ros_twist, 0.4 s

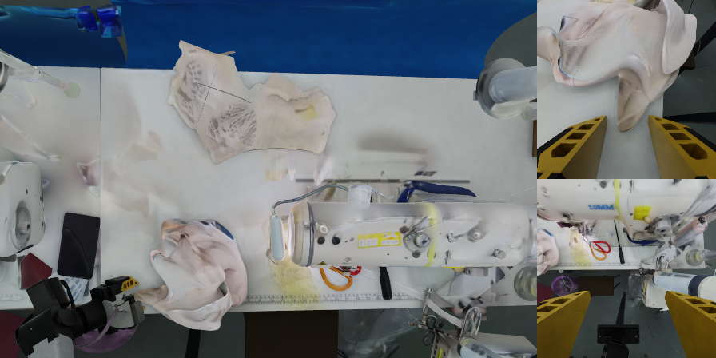R 274 -278 304, 48 0 -88, 0 -100 0, 94. L 369 326 13, 16 -72 -67, -97 -23 1, 50. Camera 677 148 1107, -4 -11 -99, 1 -99 11

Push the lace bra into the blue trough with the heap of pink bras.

right_twist: {linear: {x: 0.000, y: 0.000, z: 0.000}, angular: {x: 0.00, y: 0.00, z: 0.00}}
right_gripper: {position: 0.094}
left_twist: {linear: {x: 0.000, y: -0.001, z: 0.001}, angular: {x: 0.00, y: 0.00, z: 0.00}}
left_gripper: {position: 0.050}
